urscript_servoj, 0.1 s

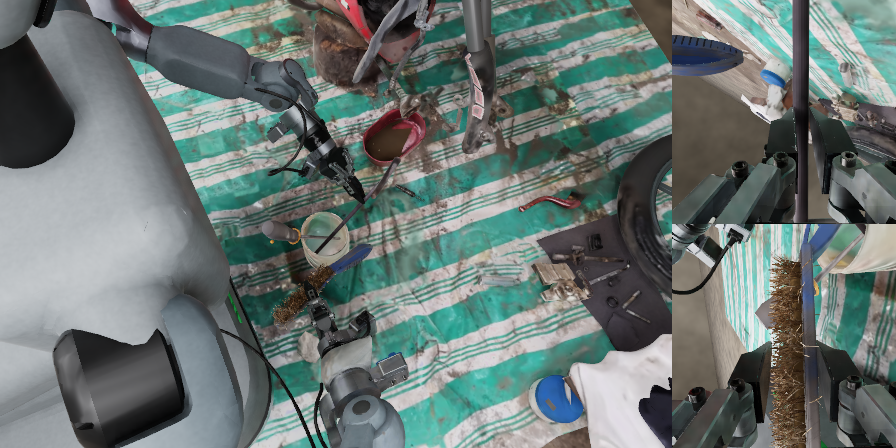R joints -83 16 -7 112 100 -29 -24, 181 -100 278, 7 89 -46, 0 -46 -89, 28. L joints 56 -42 13 -91 129 -19 -33, 377 46 212, 24 -84 -49, 71 50 -50, 10. Camera 125 -316 1150, 17 33 -93, 89 -46 0
servoj([-1.4414, 0.2841, -0.1209, 1.9612, 1.7467, -0.4976, -0.4248]) # right
rq_move(183) # right
servoj([0.9709, -0.7382, 0.2265, -1.5932, 2.2490, -0.3359, -0.5712]) # left
rq_move(230) # left

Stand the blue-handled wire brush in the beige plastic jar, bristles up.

servoj([-1.4166, 0.2962, -0.1718, 2.0324, 1.9421, -0.4875, -0.3191]) # right
rq_move(255) # right
rq_move(255) # left
